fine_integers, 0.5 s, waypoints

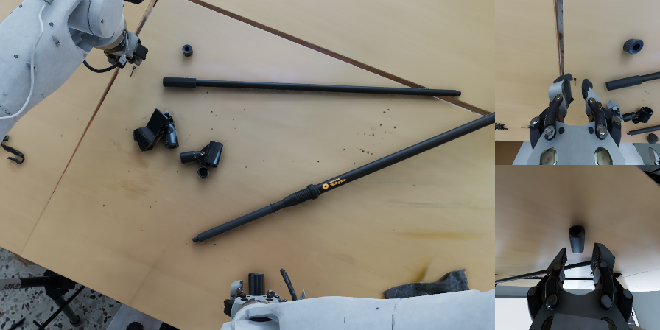R 208 -43 50, 18 9 -98, -38 92 1, 47. L 546 360 38, 16 1 -99, 9 -100 1, 17. Camera 250 -12 876, 21 8 -98, 38 -93 0
20787,-4337,4986,-5720,28878,747,4678,54615,35960,3790,31272,1359,2480,1677

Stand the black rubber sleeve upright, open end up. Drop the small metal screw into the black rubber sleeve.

20879,-4674,1436,-5811,28762,594,4600,54013,36394,1359,31300,1021,2426,1630
